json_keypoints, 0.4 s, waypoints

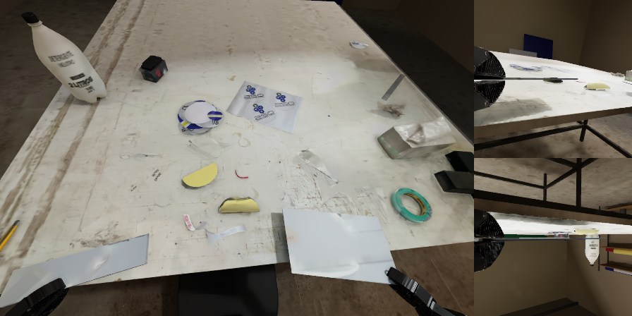R 93 -395 42, 79 62 0, -1 2 100, 3. L 119 365 60, 77 -62 -16, -24 -5 -97, 3. Camera 161 15 520, 50 -8 -86, -6 -100 6
{"right": {"points": [-1.5, -468.8, 41.7, 93.0, -394.9, 30.1, 92.7, -394.5, 53.2]}, "left": {"points": [27.0, 439.4, 79.5, 116.5, 364.6, 48.9, 122.1, 365.7, 71.2]}}

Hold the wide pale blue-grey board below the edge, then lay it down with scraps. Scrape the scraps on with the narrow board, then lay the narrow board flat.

{"right": {"points": [-6.8, -459.5, 49.1, 86.6, -384.1, 40.1, 86.3, -383.9, 60.1]}, "left": {"points": [41.5, 430.5, 101.1, 128.2, 354.3, 67.0, 134.3, 355.4, 86.0]}}
